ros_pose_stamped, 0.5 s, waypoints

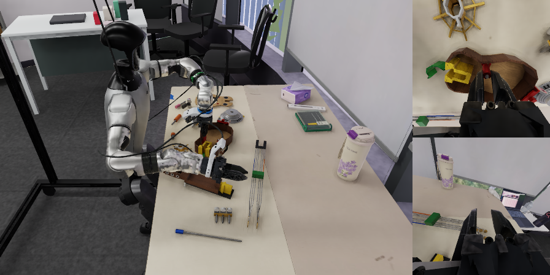R 377 -325 166, 97 -17 -16, -12 -96 24, 26. L 265 42 55, -3 0 -100, 10 99 0, 14. Camera 257 -963 768, 1 81 -59, 100 -2 0
right_pose: {position: {x: 0.3772, y: -0.3248, z: 0.1664}, orientation: {x: 0.759, y: 0.031, z: 0.636, w: 0.135}}
right_gripper: {position: 0.0258}
left_pose: {position: {x: 0.2645, y: 0.0419, z: 0.0549}, orientation: {x: -0.050, y: -0.999, z: 0.000, w: 0.013}}
left_gripper: {position: 0.0141}

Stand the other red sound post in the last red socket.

right_pose: {position: {x: 0.3766, y: -0.3251, z: 0.1671}, orientation: {x: 0.759, y: 0.031, z: 0.635, w: 0.138}}
left_pose: {position: {x: 0.2631, y: 0.0430, z: 0.0530}, orientation: {x: -0.046, y: -0.999, z: 0.002, w: 0.014}}
left_gripper: {position: 0.0000}
